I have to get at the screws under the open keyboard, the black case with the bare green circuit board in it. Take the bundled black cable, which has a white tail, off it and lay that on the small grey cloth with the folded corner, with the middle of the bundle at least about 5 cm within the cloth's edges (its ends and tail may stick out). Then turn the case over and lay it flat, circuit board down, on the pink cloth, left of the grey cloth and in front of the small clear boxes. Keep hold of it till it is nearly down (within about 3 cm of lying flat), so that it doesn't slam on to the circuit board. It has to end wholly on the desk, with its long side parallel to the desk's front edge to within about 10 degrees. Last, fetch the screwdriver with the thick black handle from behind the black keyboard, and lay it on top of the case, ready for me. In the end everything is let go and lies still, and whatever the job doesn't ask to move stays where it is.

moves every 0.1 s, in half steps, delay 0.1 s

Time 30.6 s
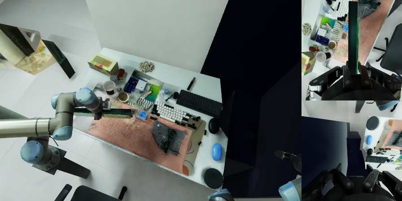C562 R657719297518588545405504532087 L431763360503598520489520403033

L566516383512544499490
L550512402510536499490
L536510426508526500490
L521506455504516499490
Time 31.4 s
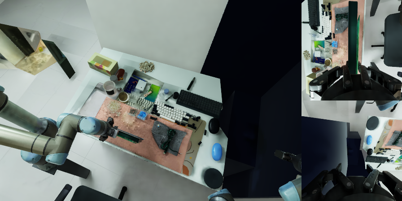C562 R657719297518588545405504532087 L442766339510596526465527411033

hold
L501500502517500493490
L501500504532500487490
L501498502543502482490
L501496504543502482490
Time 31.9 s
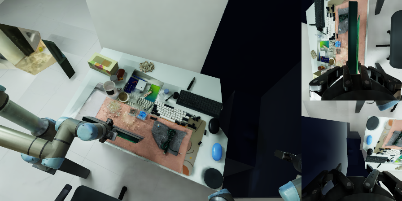C562 R657719297518588545405504532087 L442766339516590540467543416033

L501496502545500482490
L501498504545500482490
L502498501543500482490
L501496502543500482490
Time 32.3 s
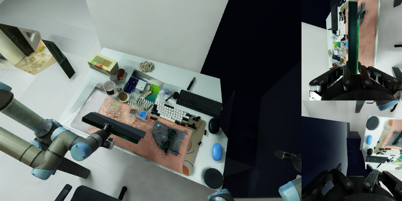C562 R657719297518588545405504532087 L442765340525573563473568432033

L501496502543500482490
L501498502545500482490
L502498501543500484490
L502496501543500482490
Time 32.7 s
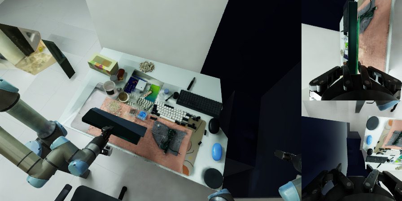C562 R657719297518588545405504532087 L443764340532550580482587453033

L501498502528500488490
L500500500513500494490
hold
hold
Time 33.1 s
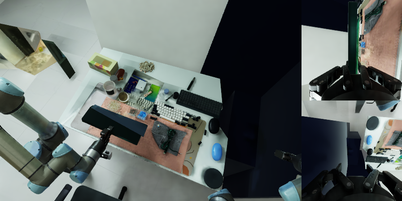C562 R657719297518588545405504532087 L443764341534538586486592464033

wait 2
L501508496
L505530486504500501490
L505564472508498500490
L504596462514496498490
